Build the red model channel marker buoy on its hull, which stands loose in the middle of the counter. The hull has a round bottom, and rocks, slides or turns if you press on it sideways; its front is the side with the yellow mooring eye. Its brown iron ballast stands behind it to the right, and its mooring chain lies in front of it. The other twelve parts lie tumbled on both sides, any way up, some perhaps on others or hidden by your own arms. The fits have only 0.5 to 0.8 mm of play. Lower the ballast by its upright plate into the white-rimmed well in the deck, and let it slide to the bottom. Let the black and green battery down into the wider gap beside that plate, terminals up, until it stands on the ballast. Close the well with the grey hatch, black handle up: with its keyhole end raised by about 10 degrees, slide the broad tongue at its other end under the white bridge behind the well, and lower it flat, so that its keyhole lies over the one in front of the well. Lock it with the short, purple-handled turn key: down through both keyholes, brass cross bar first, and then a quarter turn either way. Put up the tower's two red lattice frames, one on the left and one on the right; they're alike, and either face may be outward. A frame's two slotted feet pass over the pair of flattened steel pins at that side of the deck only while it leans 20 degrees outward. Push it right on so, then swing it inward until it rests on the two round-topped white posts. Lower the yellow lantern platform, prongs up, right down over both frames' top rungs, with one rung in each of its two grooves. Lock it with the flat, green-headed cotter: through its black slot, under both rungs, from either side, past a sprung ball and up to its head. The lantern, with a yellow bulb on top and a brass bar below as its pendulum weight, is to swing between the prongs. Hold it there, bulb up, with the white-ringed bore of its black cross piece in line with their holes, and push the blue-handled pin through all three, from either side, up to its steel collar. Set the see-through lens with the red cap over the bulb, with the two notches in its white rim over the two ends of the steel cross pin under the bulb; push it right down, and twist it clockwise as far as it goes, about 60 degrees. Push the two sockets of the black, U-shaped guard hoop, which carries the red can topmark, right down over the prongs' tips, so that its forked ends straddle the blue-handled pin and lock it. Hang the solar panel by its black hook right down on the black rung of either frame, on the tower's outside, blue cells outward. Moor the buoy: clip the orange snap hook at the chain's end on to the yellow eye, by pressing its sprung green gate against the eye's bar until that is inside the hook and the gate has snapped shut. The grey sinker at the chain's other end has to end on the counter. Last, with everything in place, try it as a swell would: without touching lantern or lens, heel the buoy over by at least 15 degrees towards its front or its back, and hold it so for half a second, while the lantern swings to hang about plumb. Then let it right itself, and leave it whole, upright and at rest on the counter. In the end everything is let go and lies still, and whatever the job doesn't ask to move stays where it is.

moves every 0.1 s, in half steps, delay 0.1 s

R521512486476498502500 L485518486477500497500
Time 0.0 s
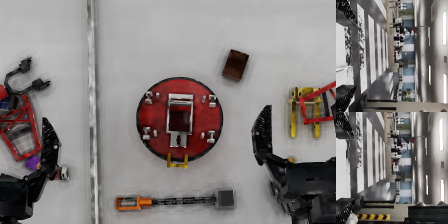C575 R549706313495501600600502505100e569680168 L439696304501503600600503499099e439678155

R540526470450494503500 L472536471452502494500
R555514461444494500500e589466472 L465528463446502494500e421476488
R553510463447494500500e597476501 L464524465447502497500e415490516
R549510465448492498500 L465526466446504499500
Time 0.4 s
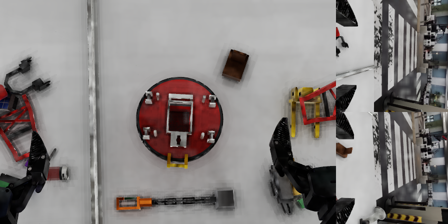C575 R558714305491540591600507507100e578677166 L433707296504542591600496498099e431677157

R554512468448494498500 L461520473448502496500
R561508473448494498500e534536591 L455520476448502496500
R563506477448496498500e520548629 L453520477448500496500e454538643
R569506482450496497500 L453522477448498496500e387488633
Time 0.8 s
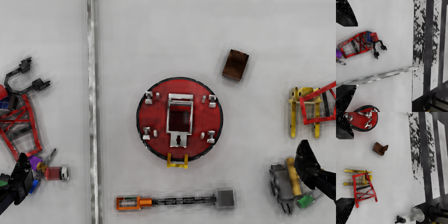C575 R567720295486574565599511509100e589679179 L428714289509573568599490498099e421681172

R565508484449496501500 L443534469440500497500e334436613
R571518473440494500500e661428625 L435542456428502496500e305392608
R580524458428492503500e697374624 L427548444415502493500e293350617
R596530447417494500500e700332634 L408552435406498494500e308326630
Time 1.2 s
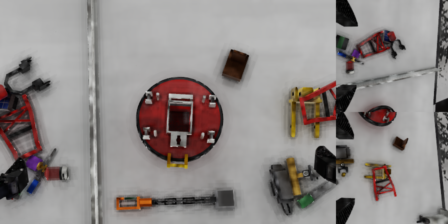C575 R572722292481588544598516510100e603674200 L427720286515587547599485495099e403673189

R610536441410496497500e668316645 L394558427401494498500e350326642
R594528459436502492500e600368603 L398542445428490506500e411378598
R565514487476506489500e533444540 L423520472464488508500e463436545
R508506493 L475506493492496504500
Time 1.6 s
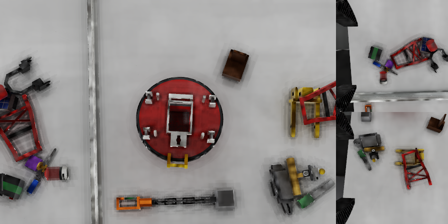C575 R586726285482598507598518505100e624654217 L413726277515599507599484505099e384655205

hold
hold
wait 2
R472492501500500497500 L528492503499500502500
R443482502 L554484506498500503500
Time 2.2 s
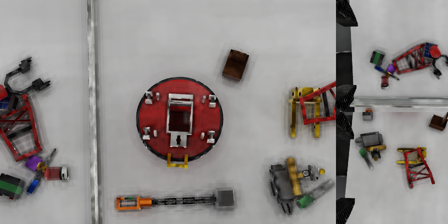C575 R584726285483598506598517504100e625653218 L416726277515599507599485505099e383653207

R429478501500498497500 L565480507498502503500
R430480502e503480532 L567478508498502503500e495482529
R428478503498498496500e504478538 L571478509499502504500e497480533
R432478501 L565478507498502506500
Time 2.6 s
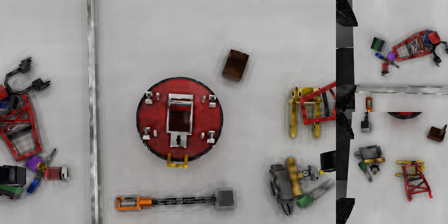C575 R570722286485599506599515504100e624652223 L429722279512599505599488506099e384653212

R429480501500496497500 L568480506496502505500
R426480502500498497500e483504539 L568478509
R430480502e486496542 L564478508499502502500e510492540
R459486501 L541486506e499478532
